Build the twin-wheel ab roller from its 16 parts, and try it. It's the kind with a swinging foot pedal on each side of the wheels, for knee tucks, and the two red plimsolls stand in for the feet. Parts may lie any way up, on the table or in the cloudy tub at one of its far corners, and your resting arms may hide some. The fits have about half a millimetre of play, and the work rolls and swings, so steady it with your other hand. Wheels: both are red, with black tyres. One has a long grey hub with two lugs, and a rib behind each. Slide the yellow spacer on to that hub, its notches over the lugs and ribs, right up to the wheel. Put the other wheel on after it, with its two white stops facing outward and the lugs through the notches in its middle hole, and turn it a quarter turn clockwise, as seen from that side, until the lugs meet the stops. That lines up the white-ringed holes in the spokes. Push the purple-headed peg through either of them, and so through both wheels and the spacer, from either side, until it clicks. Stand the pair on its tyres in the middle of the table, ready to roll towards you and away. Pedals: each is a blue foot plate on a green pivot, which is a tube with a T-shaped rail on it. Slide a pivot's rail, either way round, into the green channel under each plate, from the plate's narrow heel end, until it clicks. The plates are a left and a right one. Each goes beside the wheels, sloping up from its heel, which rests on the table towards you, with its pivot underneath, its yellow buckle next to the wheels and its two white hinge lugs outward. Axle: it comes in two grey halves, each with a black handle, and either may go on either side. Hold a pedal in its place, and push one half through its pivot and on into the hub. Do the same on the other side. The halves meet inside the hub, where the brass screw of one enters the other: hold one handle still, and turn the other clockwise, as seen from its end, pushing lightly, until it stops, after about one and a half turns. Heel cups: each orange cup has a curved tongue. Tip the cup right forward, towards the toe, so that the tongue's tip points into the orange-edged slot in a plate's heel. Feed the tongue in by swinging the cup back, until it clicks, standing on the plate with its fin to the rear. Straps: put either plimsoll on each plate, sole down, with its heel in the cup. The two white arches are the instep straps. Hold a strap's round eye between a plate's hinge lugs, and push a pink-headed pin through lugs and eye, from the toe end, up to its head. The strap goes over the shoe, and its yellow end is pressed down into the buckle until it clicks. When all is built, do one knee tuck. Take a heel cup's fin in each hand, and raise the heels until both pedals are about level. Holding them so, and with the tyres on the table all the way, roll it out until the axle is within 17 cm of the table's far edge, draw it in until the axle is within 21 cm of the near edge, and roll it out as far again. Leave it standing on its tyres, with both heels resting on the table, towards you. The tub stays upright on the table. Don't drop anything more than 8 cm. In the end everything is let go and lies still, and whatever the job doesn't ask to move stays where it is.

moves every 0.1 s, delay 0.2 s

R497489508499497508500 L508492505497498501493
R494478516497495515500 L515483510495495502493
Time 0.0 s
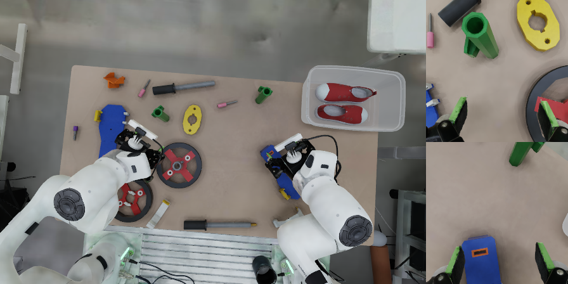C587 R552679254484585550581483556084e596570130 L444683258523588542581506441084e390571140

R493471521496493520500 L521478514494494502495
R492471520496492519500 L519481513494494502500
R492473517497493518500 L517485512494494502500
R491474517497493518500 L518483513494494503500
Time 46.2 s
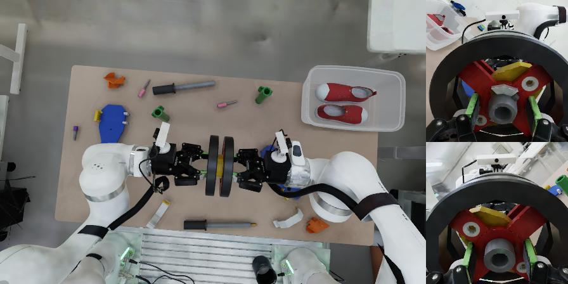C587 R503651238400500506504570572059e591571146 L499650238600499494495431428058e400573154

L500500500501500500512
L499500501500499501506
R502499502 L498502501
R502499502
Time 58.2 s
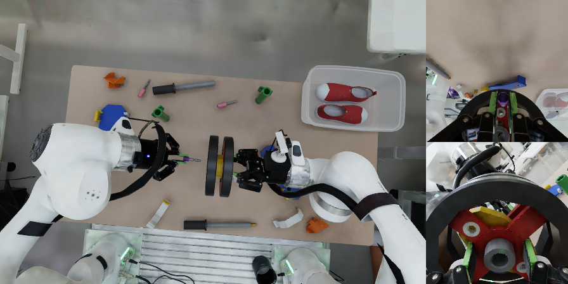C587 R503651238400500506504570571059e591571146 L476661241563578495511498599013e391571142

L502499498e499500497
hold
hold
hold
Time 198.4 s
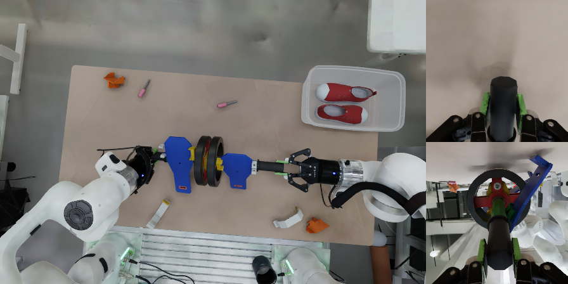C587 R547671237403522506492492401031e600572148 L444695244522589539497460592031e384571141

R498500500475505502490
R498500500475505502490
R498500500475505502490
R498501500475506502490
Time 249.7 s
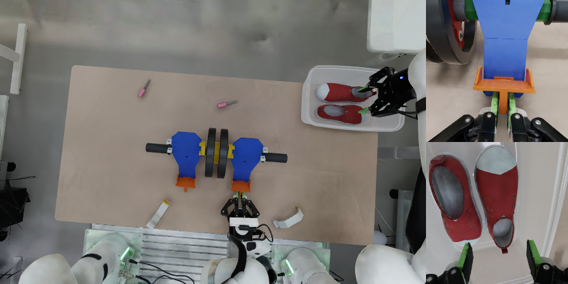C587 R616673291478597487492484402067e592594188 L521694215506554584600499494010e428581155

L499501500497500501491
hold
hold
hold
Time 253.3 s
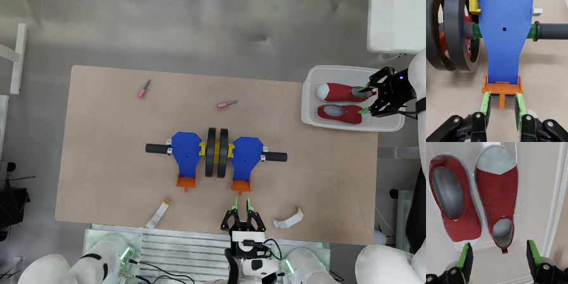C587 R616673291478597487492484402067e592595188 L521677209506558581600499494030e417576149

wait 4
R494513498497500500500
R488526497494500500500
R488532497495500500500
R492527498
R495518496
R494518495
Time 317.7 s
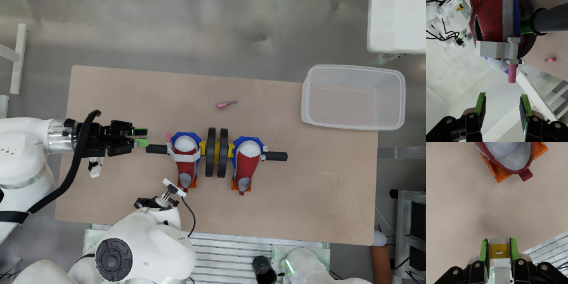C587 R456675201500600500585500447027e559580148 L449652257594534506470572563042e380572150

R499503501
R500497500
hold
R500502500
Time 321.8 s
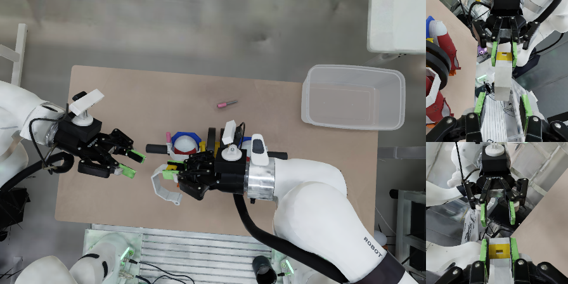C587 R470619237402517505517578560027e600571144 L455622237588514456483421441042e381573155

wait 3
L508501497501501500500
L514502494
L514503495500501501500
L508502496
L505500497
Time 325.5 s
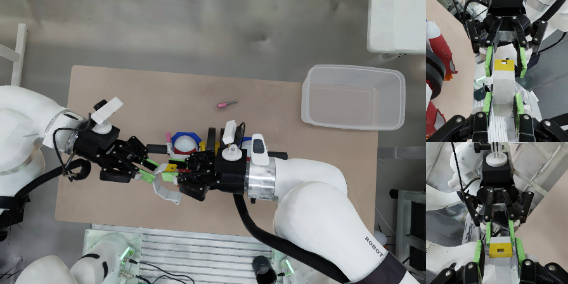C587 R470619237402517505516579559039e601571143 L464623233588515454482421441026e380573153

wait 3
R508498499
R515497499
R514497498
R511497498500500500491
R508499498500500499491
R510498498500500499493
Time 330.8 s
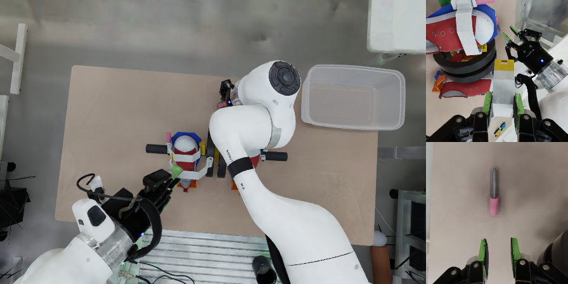C587 R505685289474596503534513407029e556594173 L476629234547565559509429570026e389585096

R500505503496503498500 L501502497497495502490
R502510506496503498500 L502502496498495502490
R501509506497503498500 L502501496499496501490
R500505503497502499500 L501502497499496501490
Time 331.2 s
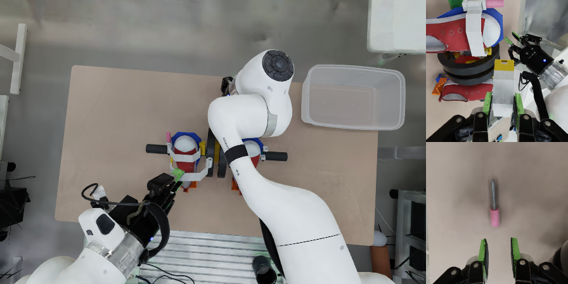C587 R506688291476597499530506405029e554600178 L477630232541568561506431572026e395588092

R500504503497502499500 L501502497498496502490
R500506504497502499500 L501501497498497502490
R500506504497502499500 L502500498499497501490
R499503503 L501501498
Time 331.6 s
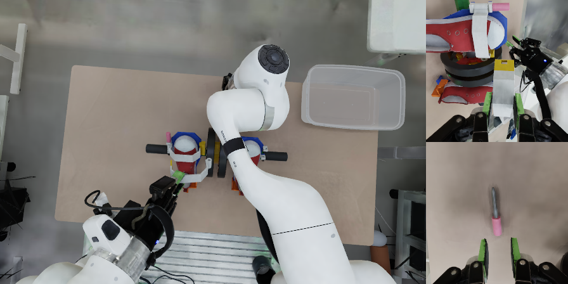C587 R506691292478598496526502404029e553604181 L477630231536569562504432573026e398590089

hold
hold
hold
hold
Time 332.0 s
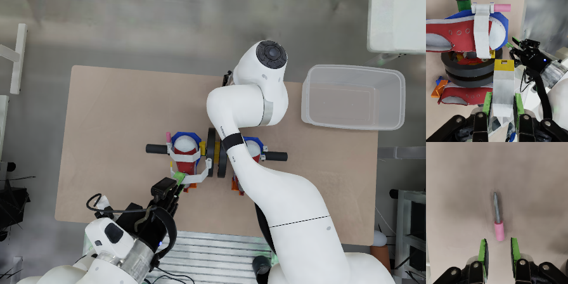C587 R506692293479598495525500403029e553606183 L477631231535569563503432573026e399591088

hold
hold
hold
hold
hold
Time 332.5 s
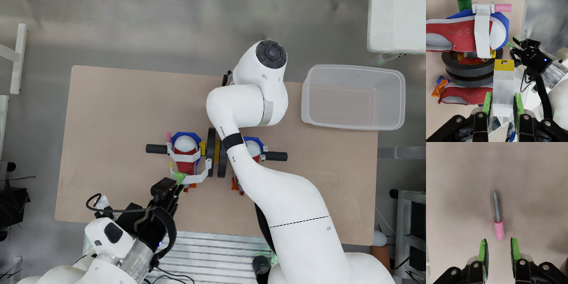C587 R506692293479598495525500403029e553606183 L477631231535570563503432574026e399591088

R498509499500498500500
R497518499500496500500
R497521500500497500500
R497516502
R497510501
R497511500
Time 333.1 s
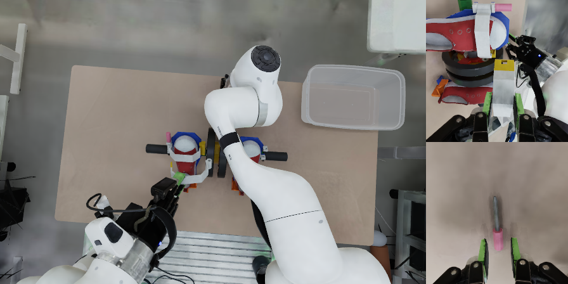C587 R505699293479597493529500404029e552609184 L477631231535570563503432574026e399591088

R499508501500500500471
R500503501500500500471
R500498501500500500474
R500499500500500500484
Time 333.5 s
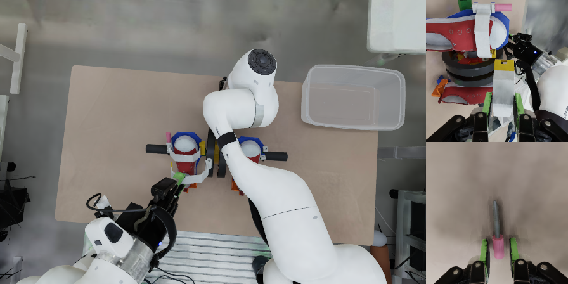C587 R504702293479597493529500404016e551610184 L477631231535570563503432574026e399591088

R500500500500500500488
R500500500500500500488
R500500500500500500488
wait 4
R501492500
R501483500
R501466500
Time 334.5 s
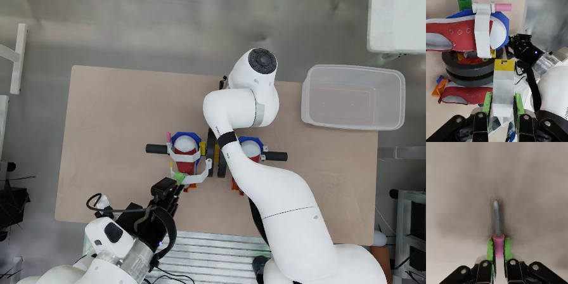C587 R504701293479597493529500404012e552609184 L477631231535570563503432574026e399591088

R501456499
R501449499
R501447499
R501447500
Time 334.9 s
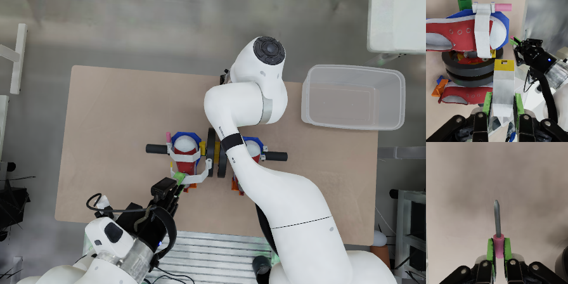C587 R504683293478597494529500404012e555605183 L477631231535570563503432574026e399591088

R501446500
R501470500
R500493500
R499508500
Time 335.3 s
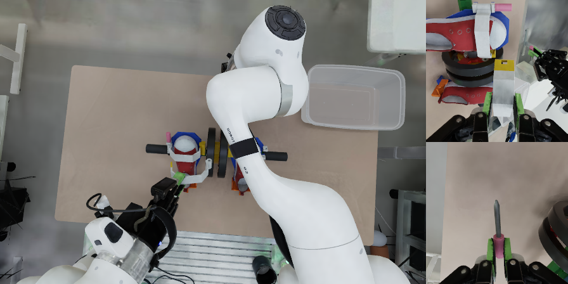C587 R504662293478597493529500404012e557603184 L477631231535570563503432574026e399591088

R499503501
R501498499
hold
hold
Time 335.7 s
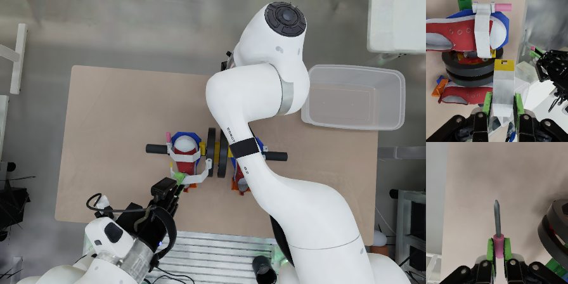C587 R504664293478597493529500404012e558604184 L477631231535570563503432574026e399591088

hold
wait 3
R505498495498506504490 L509503501
R511496490495513508490 L518505501
R516493486494515510490 L523506502
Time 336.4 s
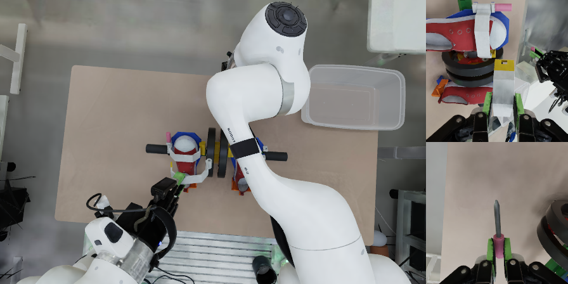C587 R505664292477597493526499403012e559601183 L478631231535570562503432574026e400590089

R514494486494515509490 L521505503
R510496487495515509490 L520506502
R511496488495515509490 L521506502
R514495487494515509490 L521506503
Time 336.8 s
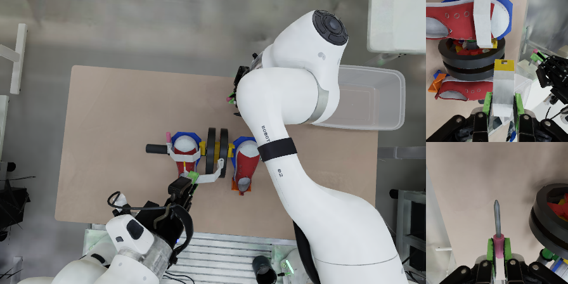C587 R511661287462592491503492400012e564592176 L488633231536570562503433574026e403588093

R513494487494514509490 L521506503
R512495487495514509490 L521507502
R511495487495515509490 L520507502
R512495487494515509490 L521506502
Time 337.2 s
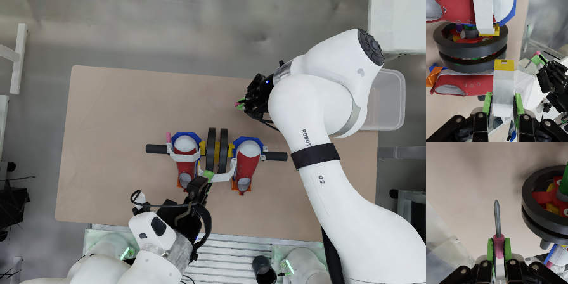C587 R517659282449586493483482403012e571584170 L496636232536570562503433574026e408586097

R513495488494515509490 L521506503
R513494488495515509490 L521507503
R512494487495515509490 L521507503
R511494487495515509490 L521507502500499501490
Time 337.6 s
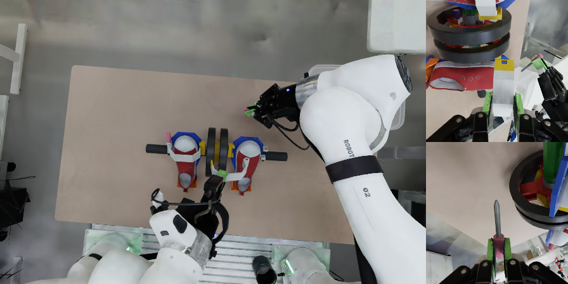C587 R524657277437578498465470411012e579578162 L505639232536570562503433574026e413585101

R512495488495515509490 L521507502
R512494488494515509490 L520508502
R513493488494515509490 L519509503
R507496493497508505490 L510506502
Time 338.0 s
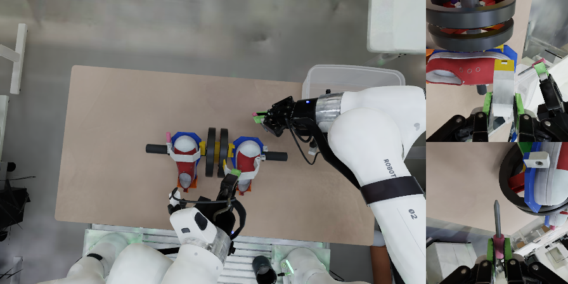C587 R529654272428569507451457425012e587574154 L514642233535570562503433574026e418585104

R505497493498507504490 L505508502
R506497495497509505490 L504511500
R508495492497509506490 L505514501
R505496495498505503490 L503508502
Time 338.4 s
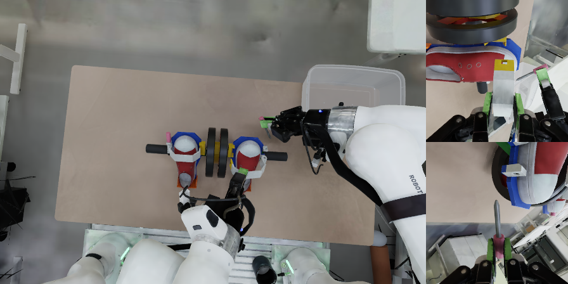C587 R533653269425564514444449435012e594572148 L517645233535570562503433574026e421585106

R502497498499504502490 L502505501
R502498498498505502490 L503506500
R504497495498506504490 L503508501
R505496496498506504490 L503508502
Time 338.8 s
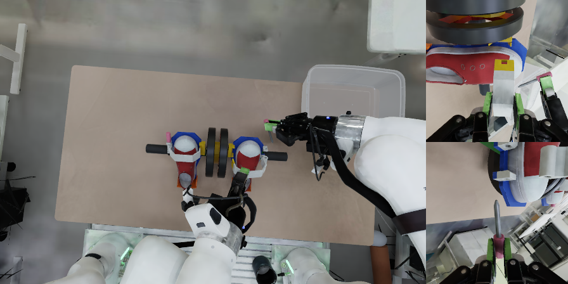C587 R535652267423561518442444441012e598571144 L519648233535570562503433574026e422585107

R505497496498506503490 L503508501
R503497497499504502490 L503506501
R500497498 L501503501
hold
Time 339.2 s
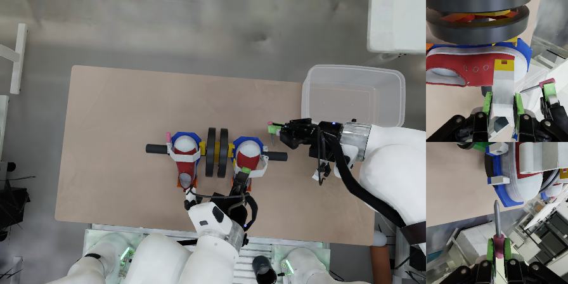C587 R538651266422558522440440447012e602571141 L520650233535570562503433574026e423585108

hold
R500499502
hold
hold
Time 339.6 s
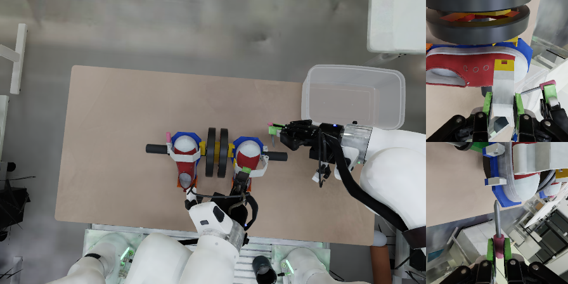C587 R537651266422558522440440447012e602571140 L520650233535570563503432574026e424585108

hold
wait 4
L500504503
L500508507501499500490
L501507508
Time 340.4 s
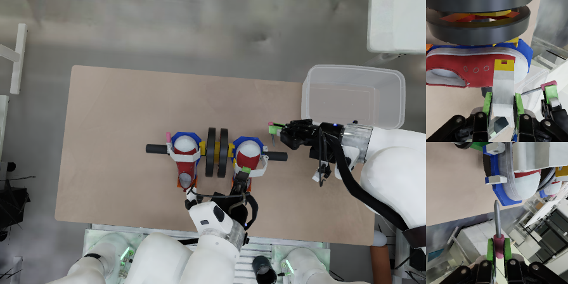C587 R538651266422558522440440447012e602571141 L520651234534570562503433574026e424586109

L501505505
L501503502
L500503503
L500504504
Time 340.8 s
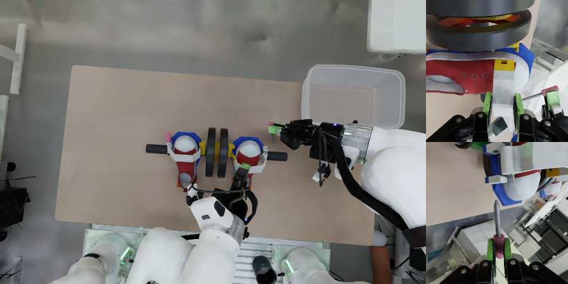C587 R538651266422558522440440447012e602571141 L520654236534570563502432573026e426586111

L500504504
L500505505
L501505505
L501503503
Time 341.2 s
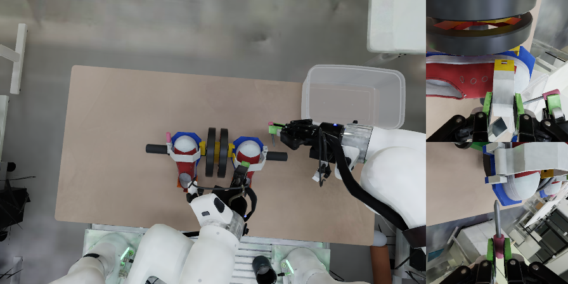C587 R538651266422558522440440447012e602571141 L520655238534570563502432573026e427585112

hold
hold
hold
R499501499505505504490
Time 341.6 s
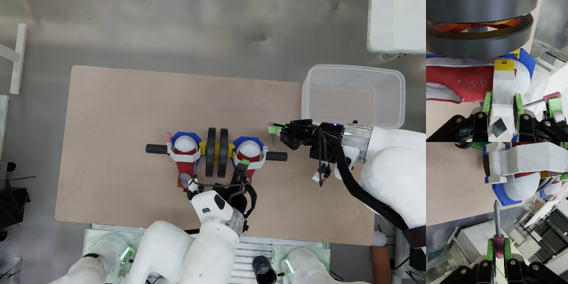C587 R538651266422558522440440447012e603571140 L520656239534569563502432573026e428585113

R499502497509509508490
R499505493512511509490
R499503494512511509490
R499502497511511509490
R498504495511511509490
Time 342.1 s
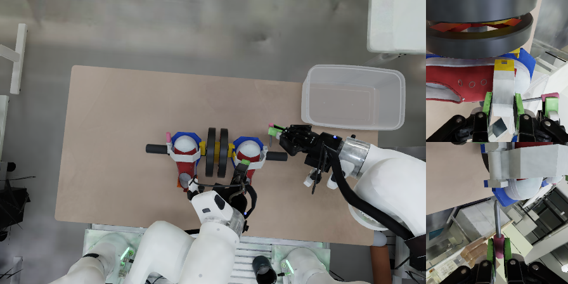C587 R537651265420543542440440447012e607571136 L520656239534569563502432573026e427585113

R499504495507507505490
R500506493502502501490
R500504494
R500504494
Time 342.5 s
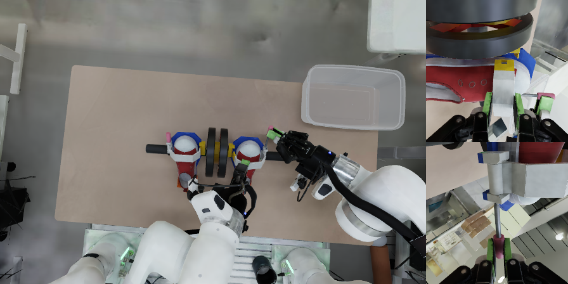C587 R537653263422532553440441447012e610571134 L520656238534569563502432573026e427585113

R500506492
R500506493
R500504495
R499503495
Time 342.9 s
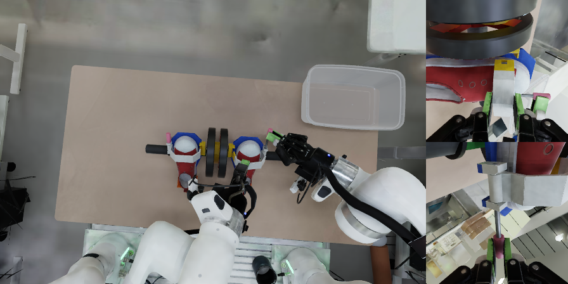C587 R537655261421532553440440447012e611571133 L520656238534569563502432573026e427585113

R499505494
R500506492
R500506493
R500506493
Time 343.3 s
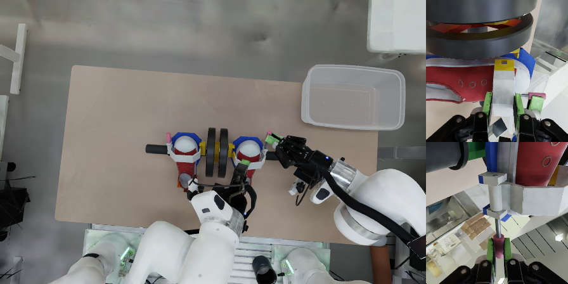C587 R537657259421532553440440447012e611571133 L520656238534569563502432573026e427585113

R500506493
R500504495
R500504495
R500504495
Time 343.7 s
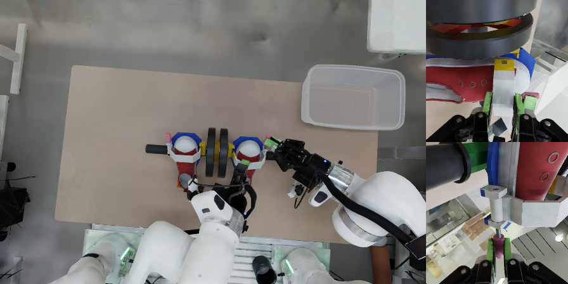C587 R537658257421532553440440447012e612571132 L520656238534569563502432573026e427585113

R500506493
R500506492
R500506492
R500506493
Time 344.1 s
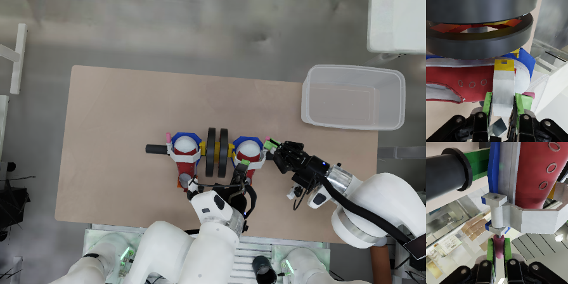C587 R537660256421532553440440447012e612571132 L520656238534569563502432573026e427585113

R500504495
R501502497
R500502497
R500502498
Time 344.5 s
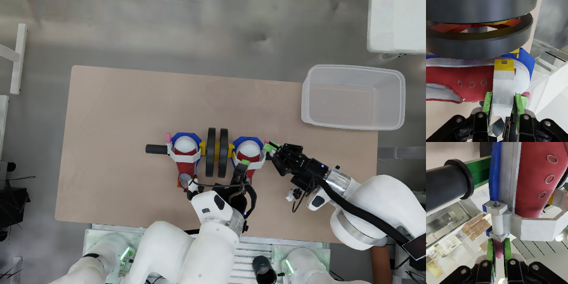C587 R537661254421532553440440447012e613571132 L520656238534569563502432573026e427585113

R500502498
R500502498
R500502498
R500502498
R500501498
R500501498
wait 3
L498501502499503498490
L497503504499505495490
L495505505499507492490
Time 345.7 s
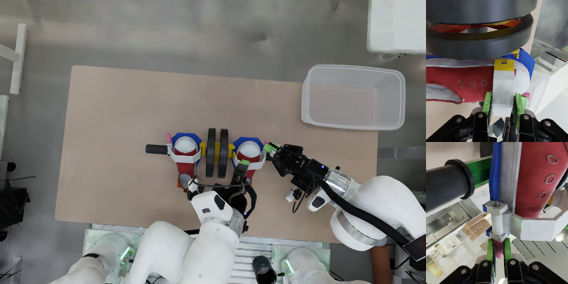C587 R537661254422532553440440447012e613572131 L520656238535569563503432573026e426583116

L495504504499507493490
L498502502500504496490
L499501501500503497490
L498502501500503496490
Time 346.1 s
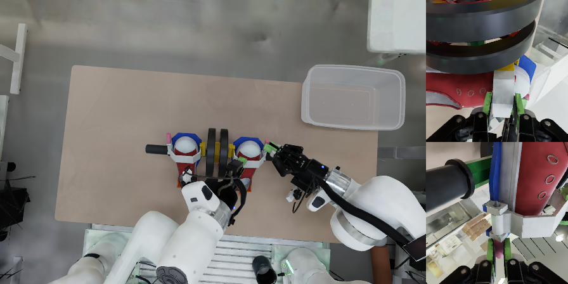C587 R537661254422532553440440447012e613572131 L518658240546567558503433574026e419577127

L498503502500504495490
L497504503499504496490
L498503502500503497490
L499502501500503497490
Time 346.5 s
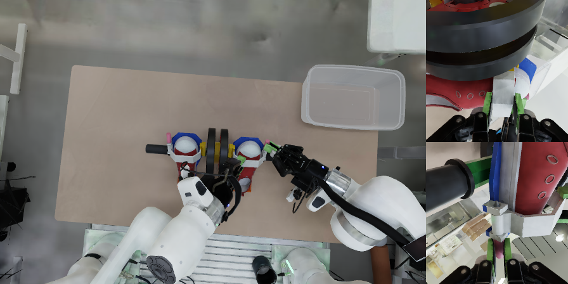C587 R537661254422532553440440447012e613572131 L517659241552564556502433574026e414575135

L499502501
L499502501
L498502500
L498502500
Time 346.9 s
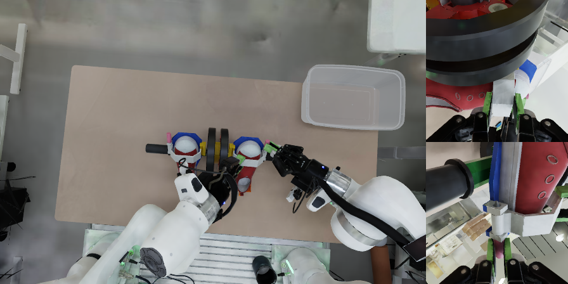C587 R537661254422532553440440447012e613572131 L518659241556562555502432574026e411574141

L498502500
L499502500
L499502500
L499502500
